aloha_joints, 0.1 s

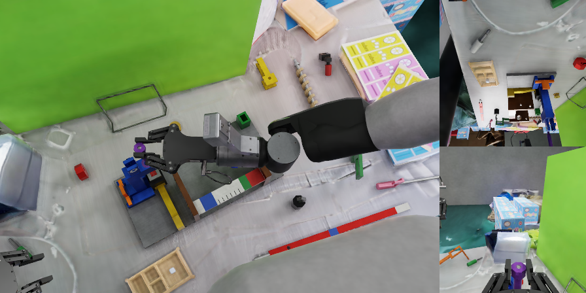R joints 63 30 -119 -88 60 -41 -7, 393 121 239, 35 94 0, 94 -35 1, 20. L joints -53 104 86 -103 136 19 61, 240 337 242, 11 -71 -69, 99 14 1, 32. Camera 117 64 928, 32 -11 -94, -32 -95 0
[-0.930, 1.807, 1.496, -1.789, 2.368, 0.330, 1.063, 0.46, 1.106, 0.530, -2.074, -1.528, 1.044, -0.709, -0.123, 0.28]

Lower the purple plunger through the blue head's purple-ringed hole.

[-0.930, 1.807, 1.496, -1.789, 2.368, 0.330, 1.063, 0.48, 1.092, 0.517, -2.075, -1.504, 1.041, -0.722, -0.116, 0.00]
